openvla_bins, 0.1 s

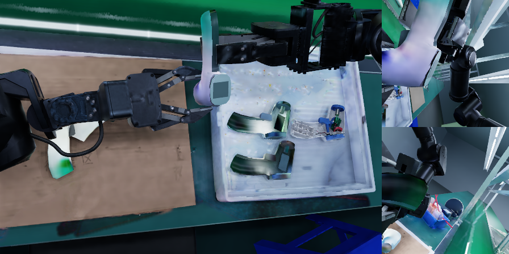R 34 -113 522, -95 17 -26, -30 -37 88, 58. L 16 -55 580, 95 -16 28, 15 99 5, 47. Camera 697, 34 -20 -92

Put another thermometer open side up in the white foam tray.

128 128 128 128 128 128 43 128 128 128 128 128 128 8
